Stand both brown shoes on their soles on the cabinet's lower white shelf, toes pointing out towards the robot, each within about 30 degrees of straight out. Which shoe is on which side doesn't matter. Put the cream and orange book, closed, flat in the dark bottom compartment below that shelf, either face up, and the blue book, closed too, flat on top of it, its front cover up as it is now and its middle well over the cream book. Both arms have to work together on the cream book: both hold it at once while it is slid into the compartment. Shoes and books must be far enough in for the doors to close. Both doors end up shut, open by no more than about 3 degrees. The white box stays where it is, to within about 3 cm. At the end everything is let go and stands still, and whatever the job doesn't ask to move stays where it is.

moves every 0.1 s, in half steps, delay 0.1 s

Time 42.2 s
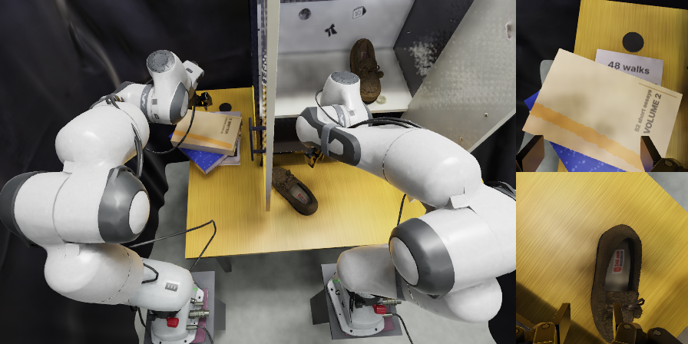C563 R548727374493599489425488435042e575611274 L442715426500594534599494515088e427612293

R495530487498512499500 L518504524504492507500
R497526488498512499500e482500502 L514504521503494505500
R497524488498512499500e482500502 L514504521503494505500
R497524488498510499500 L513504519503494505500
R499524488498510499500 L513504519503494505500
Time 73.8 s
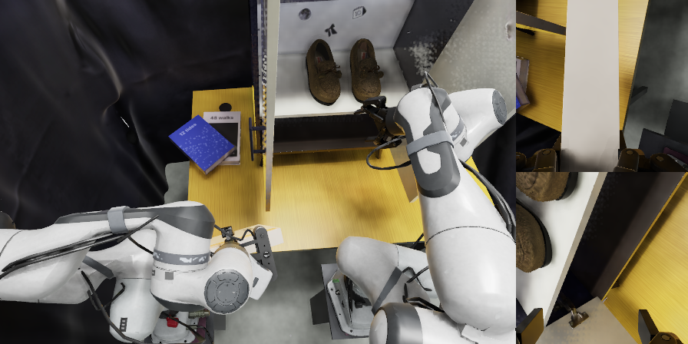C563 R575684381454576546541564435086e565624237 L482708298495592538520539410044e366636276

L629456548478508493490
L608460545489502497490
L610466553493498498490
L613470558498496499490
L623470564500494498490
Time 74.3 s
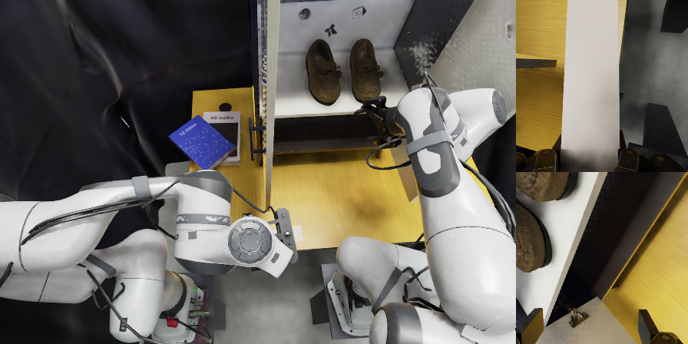C563 R575684381454576546541564435086e565624237 L495705302498597525516525404044e377627279

L605472558501494498490
L609476564506492499490
L613480567508490498490
L621480573509488496490
L605482565509488496490e614460486
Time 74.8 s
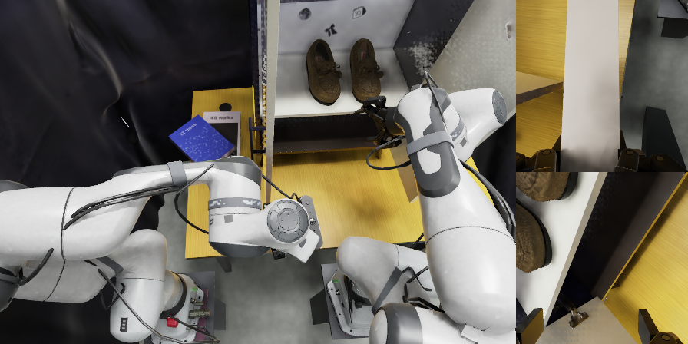C563 R575684381454576546541564435086e565624237 L508704308495597523518524405044e393617279

L608486568511486493490e616464488
L610492569513482493490
L619494571514478490490
L602492561515482492490
L605496565516480490490
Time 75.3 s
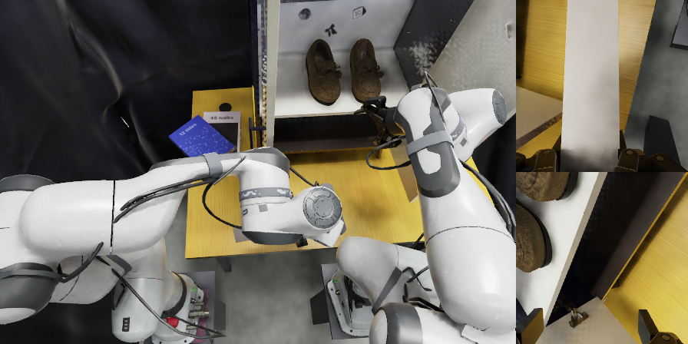C563 R575684381454576546541564435086e565624237 L521706315493596526525527407044e410612278

L608500568517478487490
L616502576519476487490
L597498569517480487490
L599502574519480487490
L600506578521478485490
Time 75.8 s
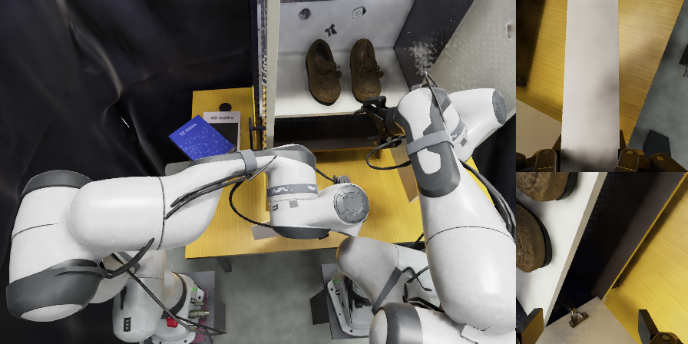C563 R575684381454576546541564435086e565624237 L533709322492595529535530411044e426611279

L606508587523476484490
L591502576519482485490
L589504583521482486490
L587506592523482486490
Re490500502 L590506605527480485490
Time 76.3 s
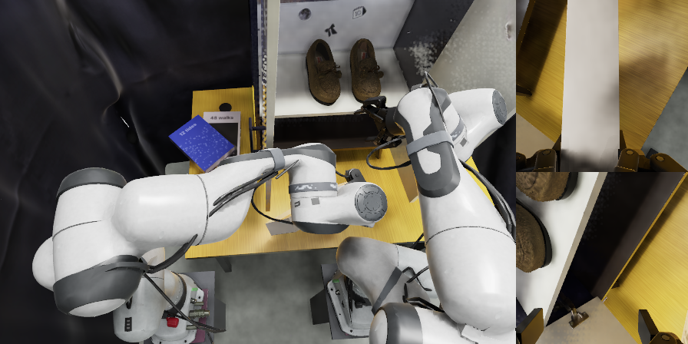C563 R575684381454576546541564435086e565624237 L544714330492593535546535418044e439612280

Re490500502 L576502590521486486490
L564496601524490490490
L553488613529492491490
L546482629533492494490
L541480607527494493490
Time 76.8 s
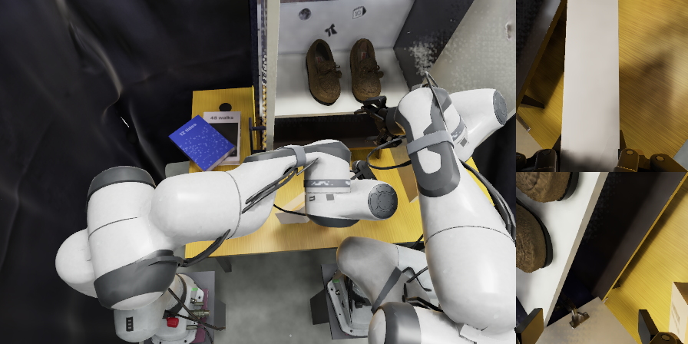C563 R575684381454576546541564435086e564624237 L551717342490589544552543426044e449614282

R501518498498496499500 L528472606528496495490
R501534496497494497500 L516462607529500499490
R503550495495492497500 L507454618532502502490
R503548495495494497500 L507456601527502501490
R503560495495492497500 L509470584520500499490
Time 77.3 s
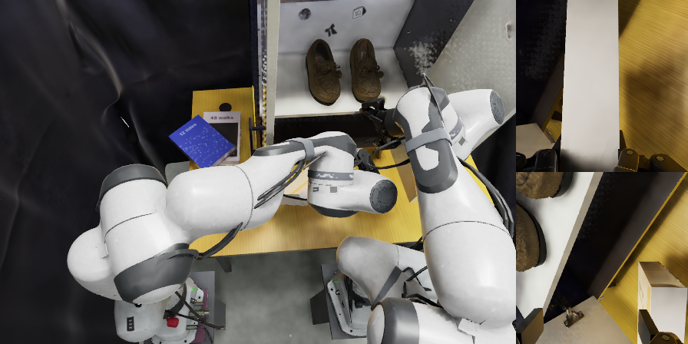C563 R575687380454577544543563435086e564623239 L551716356487582555551553433044e454616284

R505564495495492495500 L515484568516500496490
R505566495497492495500 L518492557513500495490
R505552497499494496500 L523492550511500495490
R508546498499496496500 L526488547511502493490
R508540500 L528484547511502493490
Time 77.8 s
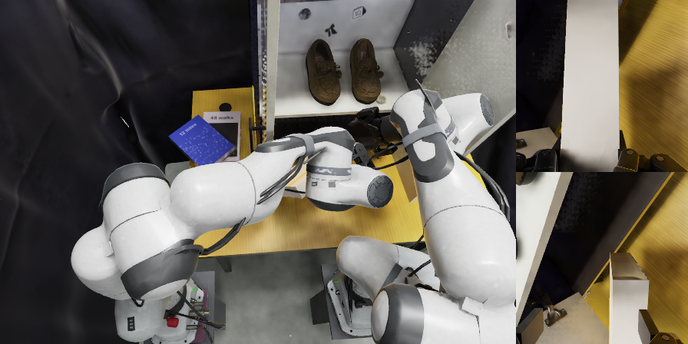C563 R575696379452579538548560436086e566620243 L549716362484580558551557435044e455617285

R508538500501500496500 L528482545510502491490
R508536500501500496500 L526482545510502491490
R506534500501500496500 L525482543510502491490
R507534502501498496500 L525482543510502491490
R507534502 L525482543510502491490
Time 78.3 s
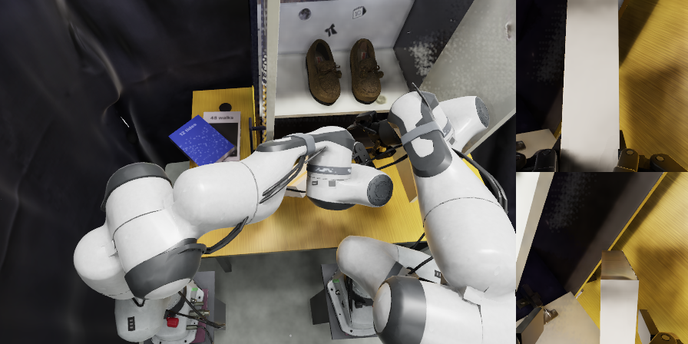C563 R575701379451580535550559436086e566619246 L549717363484580558551557435044e456617285

R507532502 L525482543511502493490
R507526502 L525482541511502493490
R504520501 L525480541511502493490
R502514501 L525480541510502491490
R502512501 L524478539510502491490
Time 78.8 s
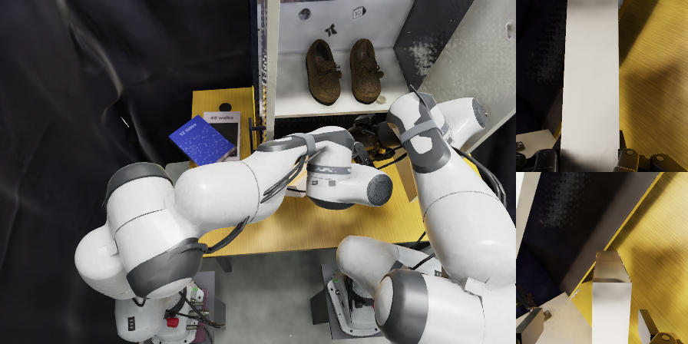C563 R576704379451580534551558436086e567618248 L549718364484580558551557435044e456617285

R503512503 L521480534509502494490
R503512503 L514488523505502497490
R500510500 L509496510
R500506498 L504502501
L501504498
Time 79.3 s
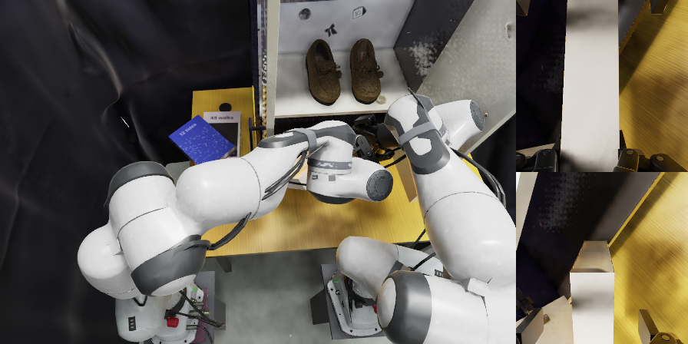C563 R576705379452581535551558436086e568618247 L552715369488578561552558437044e457618286

L499502496
R501496498
R500496498 L499498496
R500496498 L499498496
L499498496
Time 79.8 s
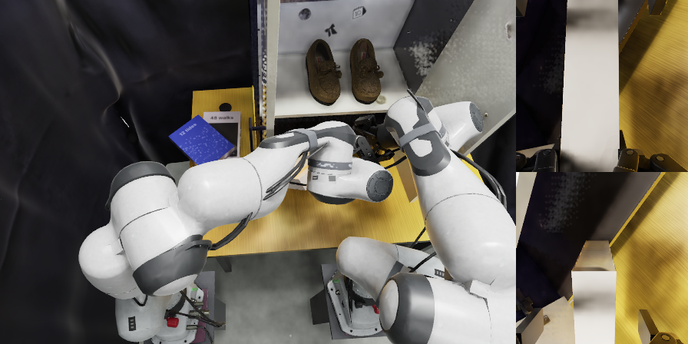C563 R576705379452580536551558437086e568618247 L552715369488578561552558437044e458618286

L499498496
L499498496
L499498496
L499498496
R490520509498500499492 L499498496
R479538515498500499492
R472550521498500499494
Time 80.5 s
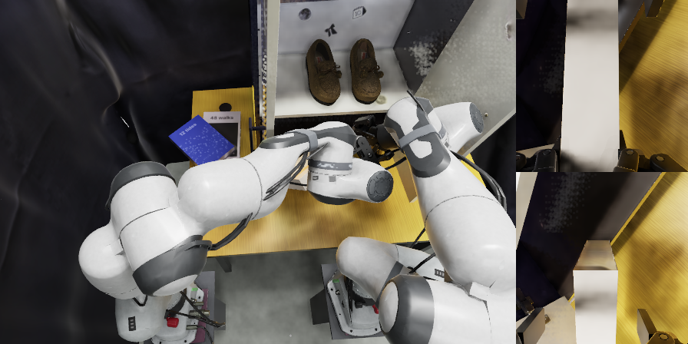C563 R575706379453580536551559437081e569618247 L552715369488578561552558437044e458618286

R469556526 L498498499
R476548527 L496498499
R483538525 L496498499
R490524519500498500460 L496498499
R496514516500500500460
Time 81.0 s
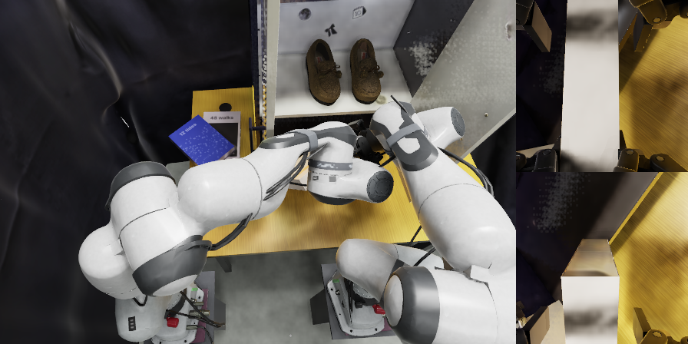C563 R571713381453581535551558436077e571616250 L553715368488578561552558437044e458618286

R497508513500500500460
R499504513502500500460
R497504511502500500460 L496502499
R499506511500500500460 L496502499
R499506511500500500460
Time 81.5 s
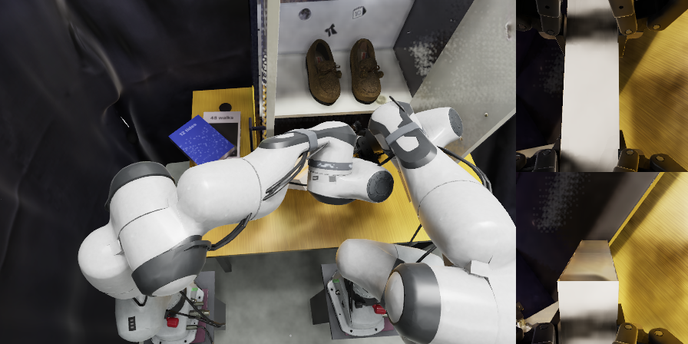C563 R570714382453581536551558436044e571616251 L552715368488578561552558437044e457618286

R500504510500500500460
R502502510500500500460
R504500507
R506500507 L503498497
R506498507 L503496497
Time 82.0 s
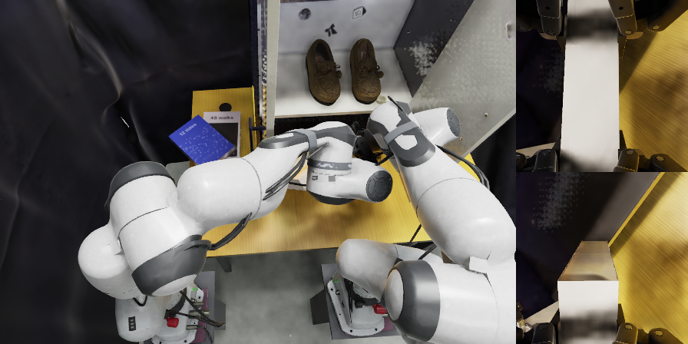C563 R570715382453581535551558437044e571616252 L552715369487578561552558437044e457618286

R506498507 L503496497
R513502517507510504490 L504502516507510504490
R519506528515522509490 L504506534513520509490
R523514535522530513490 L506516548520530514490
R527524534524534515490 L505528554523534517490
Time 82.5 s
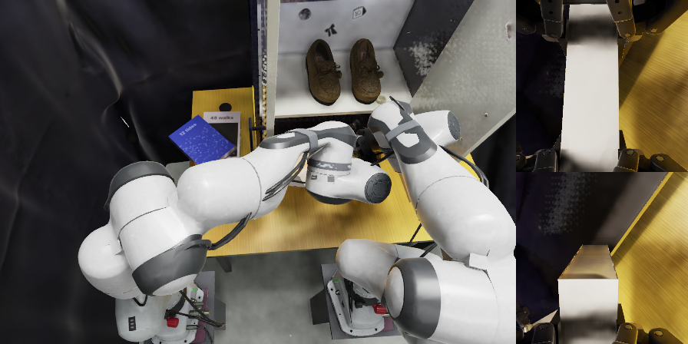C563 R570714385452578541546562437044e572615254 L552714372489575566547562438044e458618286

R528532530529536517490 L505540554527536518490
R530536528533536518490 L506546556532536519490
R528536520531530515490 L506546548529530517490
R524534515528524512490 L504544540526524512490
R520528514525518508490 L503540536523518511490
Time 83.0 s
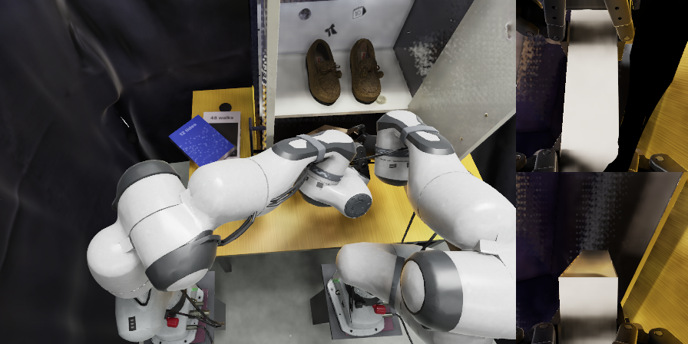C563 R573720391456562565525578443044e577614257 L553719382497560580526578443044e461620288

R516524517525516508490 L501534537523516511490
R516524515525516508490 L501534537525516510490
R514526515527514510490 L499536537527516510490
R512528516529514509490 L498538540529516509490
R512530516532514511490 L498540540532516511490
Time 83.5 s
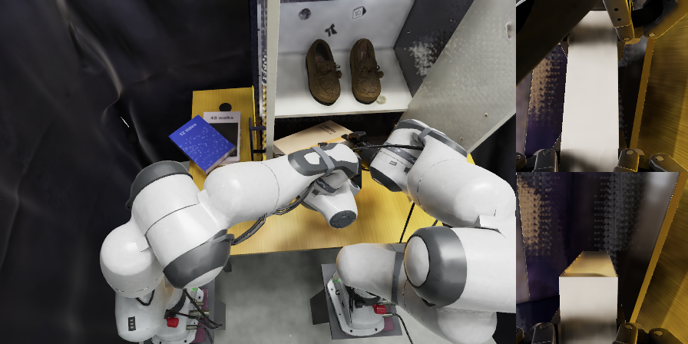C563 R576725394462549578515587452044e580612266 L554725387504547588515587453044e466623289

R512534516535514510490 L498542542533516510490
R512534516537514509490 L498542542535514510490
R512536516539514509490 L498544544537514509490
R512536516541516506490 L500544543537514509490
R512538516543516506490 L501546545539514507490
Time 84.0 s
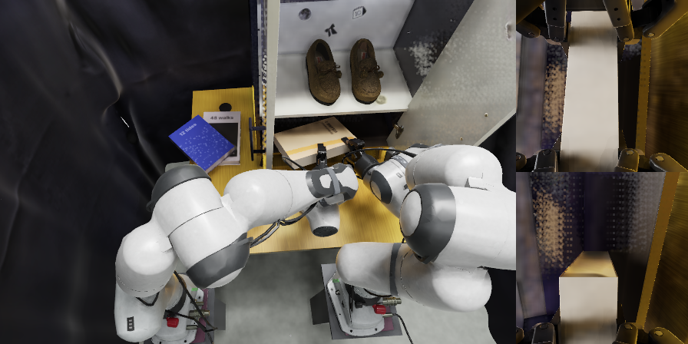C563 R577733397469532590506595468044e581611282 L555732392513530594506595469044e474628289

R512542516542516504490 L501548545541514506490
R514544515544516503490 L503550545543514506490
R514548515544516503490 L505552546544514503490
R515534511533512502490 L503538538533510502490e562570509
R511522510523506501490 L502524533521504501490e541550508
